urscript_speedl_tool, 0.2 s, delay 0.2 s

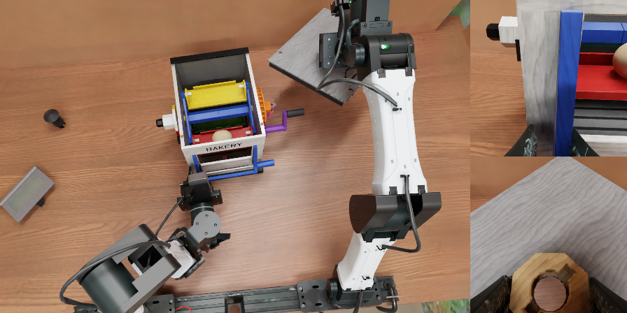R 213 636 481, -4 78 63, 100 -1 8, 46. L -106 820 257, -18 12 98, 98 -2 18, 22. Camera 947, -1 94 34, 100 1 0

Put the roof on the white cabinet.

speedl(in_tool([-0.011, -0.140, -0.003, 0.28, 0.03, -0.27]), a=5) # right
rq_move(255) # right
speedl(in_tool([0.000, 0.000, 0.000, 0.00, 0.00, 0.00]), a=5) # left
rq_move(195) # left
